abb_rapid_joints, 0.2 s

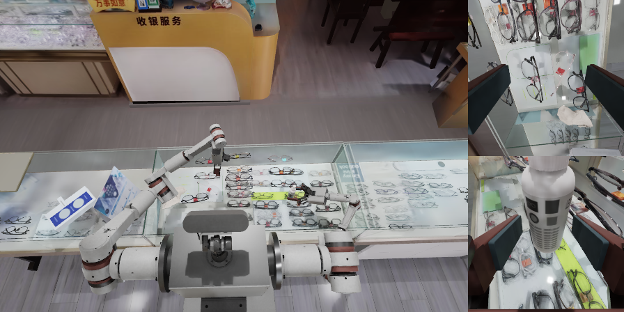R joints 101 -76 -57 -81 68 105 -89, 427 -349 22, 32 82 -48, 93 -37 0, 55. L joints -144 -104 147 -82 -43 118 26, 502 26 178, 0 0 -100, -99 14 0, 77. Camera -165 -45 1338, 54 0 -84, -2 -100 -1
T_ROB_R: MoveAbsJ [101.5,-75.5,-56.6,-81.0,68.5,105.4,-88.6], vmax, fine, tool0;
T_ROB_R: g_MoveTo 55.2;
T_ROB_L: MoveAbsJ [-144.2,-103.8,147.4,-81.7,-43.5,117.8,25.8], vmax, fine, tool0;
T_ROB_L: g_MoveTo 77.1;

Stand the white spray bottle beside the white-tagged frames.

T_ROB_R: MoveAbsJ [101.4,-74.6,-55.9,-81.4,69.2,106.5,-88.1], vmax, fine, tool0;
T_ROB_R: g_MoveTo 56.7;
T_ROB_L: g_MoveTo 78.0;
